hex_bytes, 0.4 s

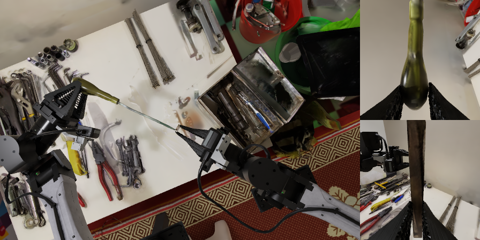R 6 575 14, -88 8 47, 48 0 88, 14. L -224 580 113, 61 -1 79, 9 99 -6, 33. Camera 874, 0 100 7, 100 0 0

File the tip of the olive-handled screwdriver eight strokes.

75F80B8047FB7C27EAFFF8058037FF80480C801FFF
